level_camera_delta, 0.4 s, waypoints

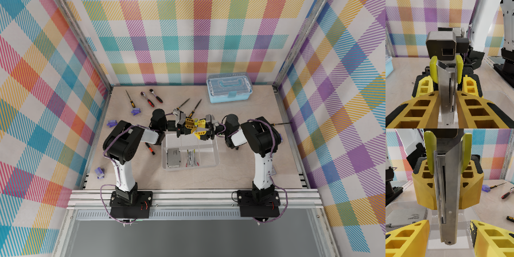R 16 817 479, -100 0 1, 1 1 100, 46. L 5 781 478, 100 1 -1, -1 -3 -100, 17. Camera 950, 0 86 51, 100 1 0

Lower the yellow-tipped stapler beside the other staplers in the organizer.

R500500500500500500497 L500500500500500500487
